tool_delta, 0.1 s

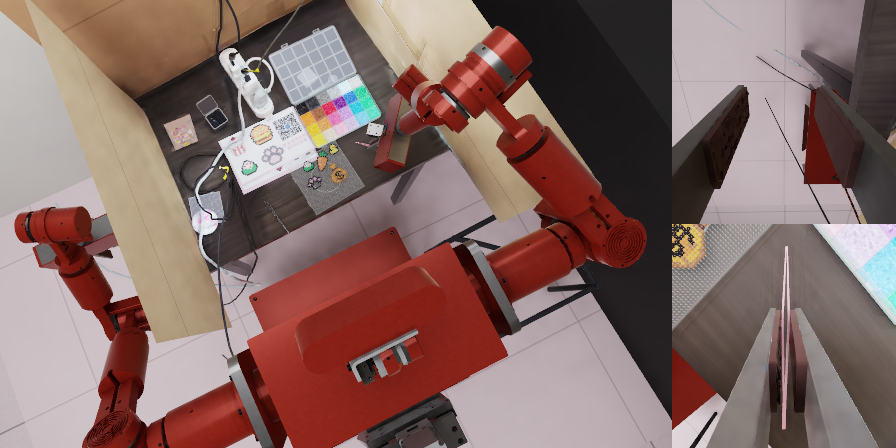R 92 1088 385, -30 95 10, 24 -2 97, 4. L -491 1041 125, 1 100 0, 90 -1 43, 40. Camera 1142, 0 99 17, 100 0 0

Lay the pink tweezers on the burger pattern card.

R530491487494507529496 L500500500500500500499
